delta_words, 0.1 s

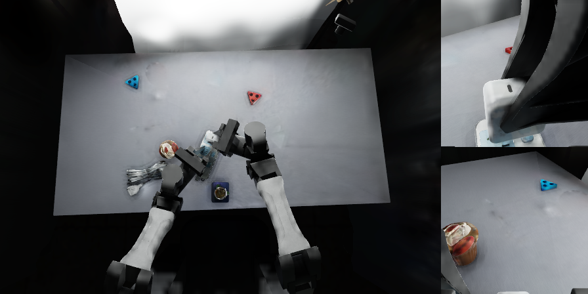R -28 827 150, -86 38 35, 38 -1 92, 25. L -52 868 116, 58 32 75, 79 0 -61, 26. Camera 910, 0 99 15, 100 0 0

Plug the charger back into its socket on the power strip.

R down 10 tipnear 1 close 25 L left 4 down 27 near 12 tipnear 4 tipleft 1
